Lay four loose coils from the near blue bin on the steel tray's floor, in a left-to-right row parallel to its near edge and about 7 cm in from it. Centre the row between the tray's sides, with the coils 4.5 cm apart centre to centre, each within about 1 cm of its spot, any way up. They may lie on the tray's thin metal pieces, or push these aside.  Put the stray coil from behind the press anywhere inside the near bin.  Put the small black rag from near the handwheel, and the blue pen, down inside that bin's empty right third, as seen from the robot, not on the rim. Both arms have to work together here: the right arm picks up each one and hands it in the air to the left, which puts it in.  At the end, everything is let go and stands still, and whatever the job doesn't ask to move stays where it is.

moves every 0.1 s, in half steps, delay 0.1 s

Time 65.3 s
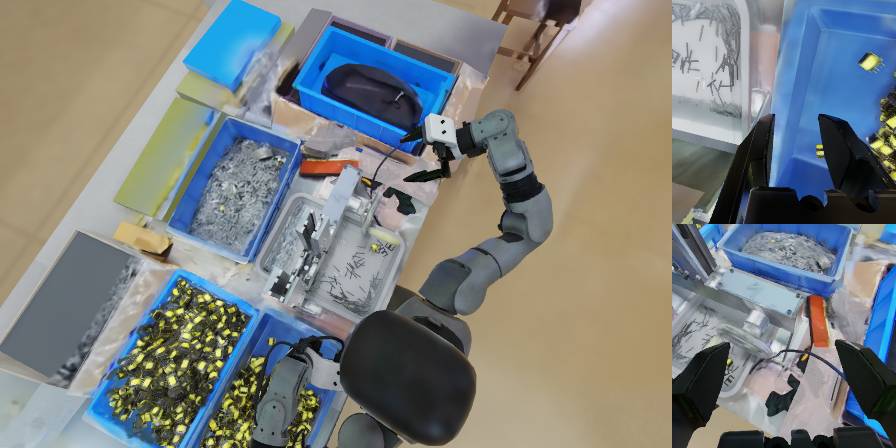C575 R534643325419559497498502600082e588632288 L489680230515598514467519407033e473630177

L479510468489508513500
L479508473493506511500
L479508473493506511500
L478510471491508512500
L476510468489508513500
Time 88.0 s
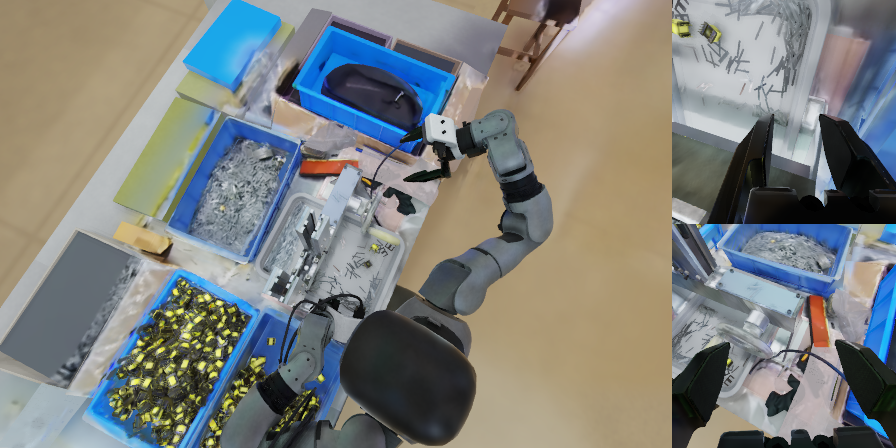C575 R534643325419559497498502600082e588632288 L498682250514597521475523406034e466637202

L488490472496484493500
L488492472496484493500
L486492473494482494500
L485492471494480494500e505482465
L484494470494480494500
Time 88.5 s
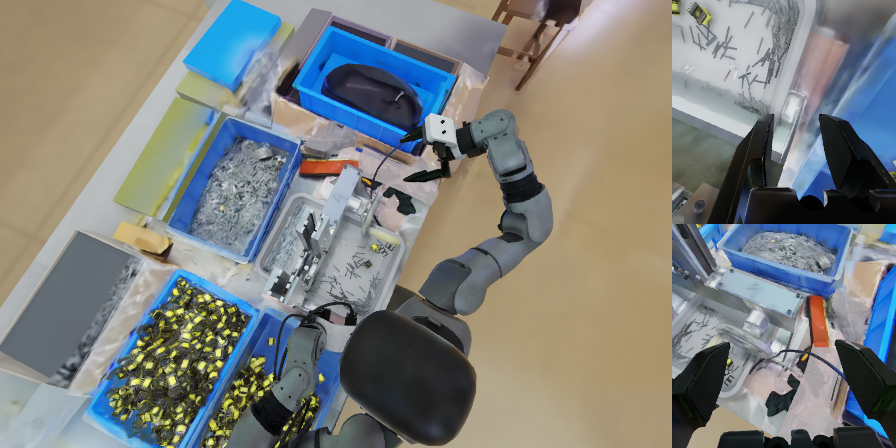C575 R534643325419559497498502600082e588632288 L494680243515597519490520403034e466635193

L489496478495486496500
L492500479494486494500
L488500477494482494500
L483500471491478493500
L485498474492480495500
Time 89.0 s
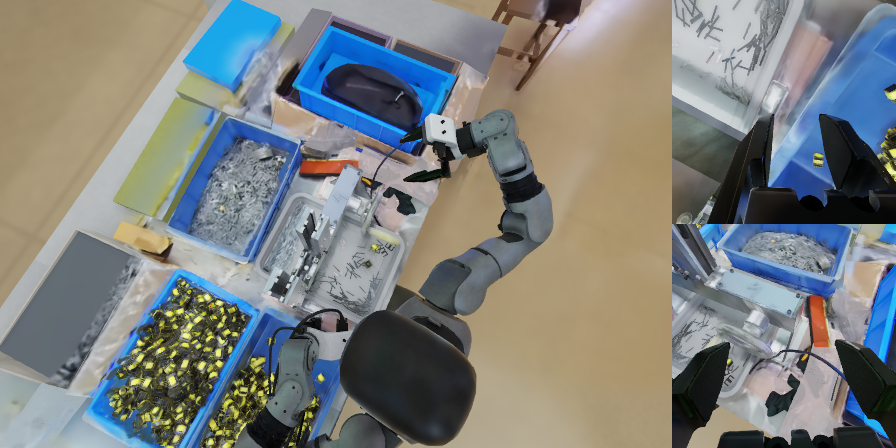C575 R534643325419559497498502600082e588632288 L491679238515597517503516401034e468632187

L486500473492480495500
L484500473492478495500
L484502470491476493500
L487502475491480493500
L487502475491480493500
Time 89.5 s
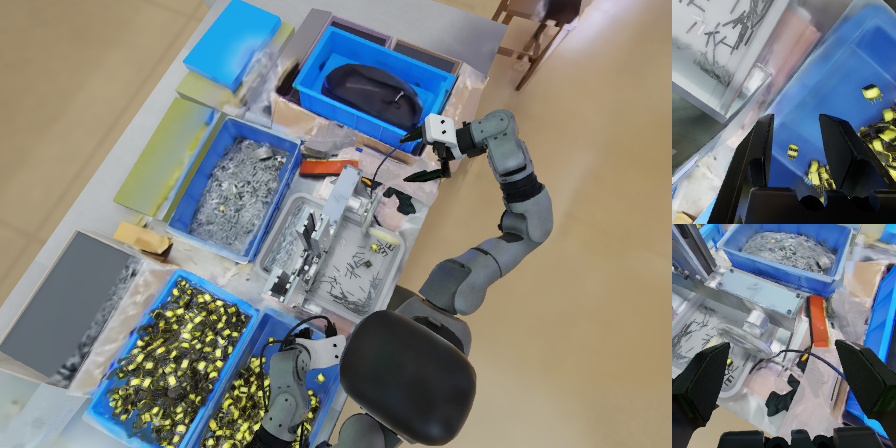C575 R534643325419559497498502600082e588632288 L488679233515598514517512402034e470631181

L485502474491478493500
L482502469492474495500
L486502476492478495500
L486504476492478495500
L486504476491478493500
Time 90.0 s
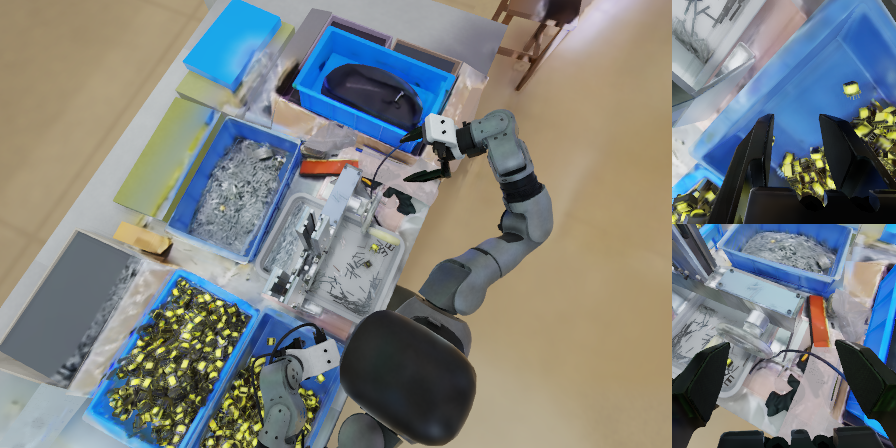C575 R534643325419559497498502600082e588632288 L485680227516598511532505405034e473630176

L482504469490474494500
L487504475492480495500
L487504475491478496500
L487506470490478494500
L485506467489474493500
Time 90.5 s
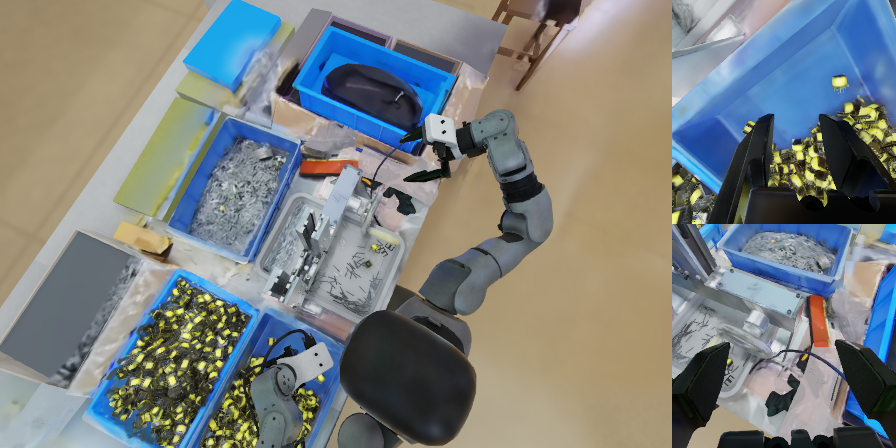C575 R534643325419559497498502600082e588632288 L481680222516598508546499411034e476629173

L488506472491478493500
L489504474491478493500
L487506470490476494500
L487506466489474493500
L490506471491478493500
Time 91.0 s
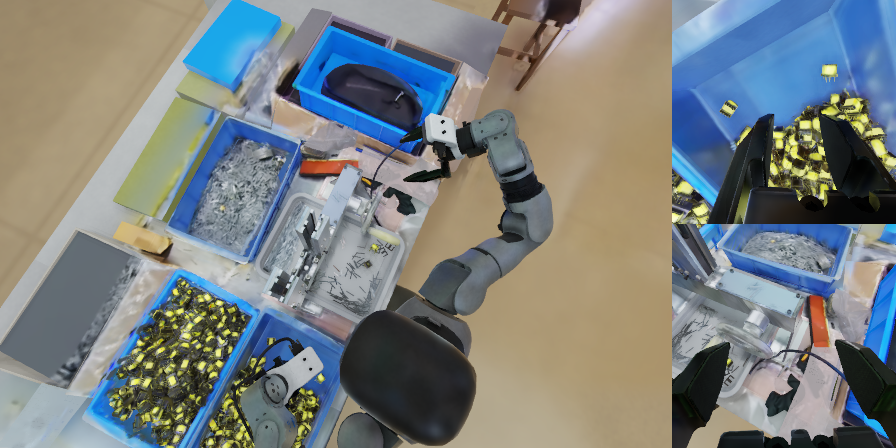C575 R534643325419559497498502600082e588632288 L478681216518598504560492420034e479627170

L490504471491478493500
L489504469490476494500
L487506466490474494500
L490506471491478496500
L492504470491478493500
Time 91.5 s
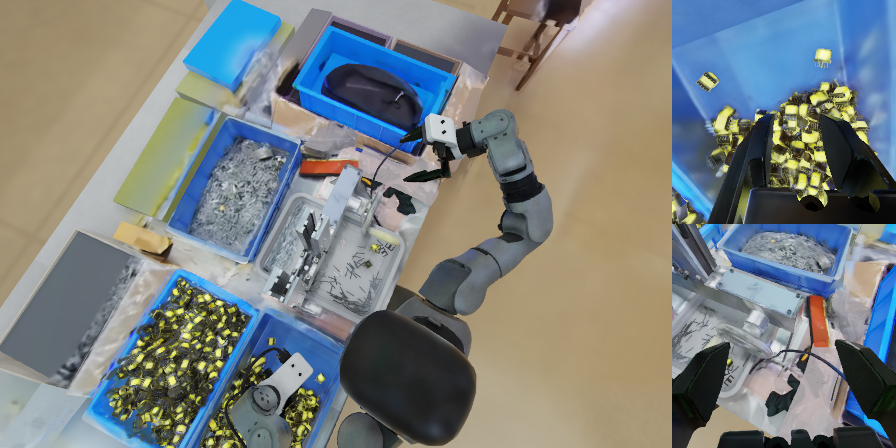C575 R534643325419559497498502600082e588632288 L475682210519598501571487431034e481626168

L490504468491476493500
L488504465490474494500
L490504471491478496500
L491504473492478495500
L494504474492480495500
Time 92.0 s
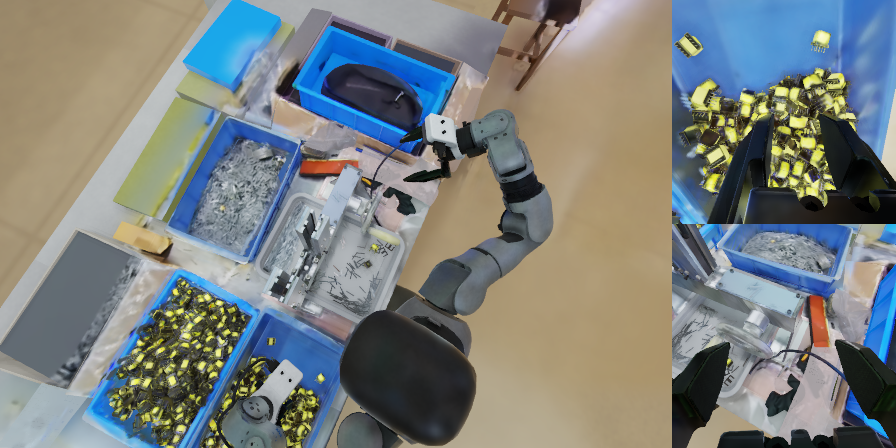C575 R534643325419559497498502600082e588632288 L473682205521598498579482441034e483626166

L494504474492480495500
L496504477493482497500
L494502478495484496500
L495502480495486496500
L497502483495488496500
